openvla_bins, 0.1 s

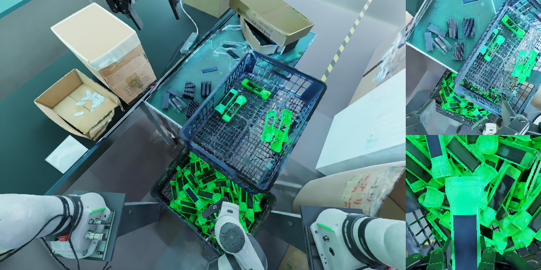R 95 410 759, 5 38 93, 86 -49 16, 40. L -94 -246 355, 28 37 88, 96 -4 -29, 89. Camera 731, -4 -37 -93

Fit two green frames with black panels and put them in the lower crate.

130 133 144 129 128 128 0 128 128 128 128 128 128 254
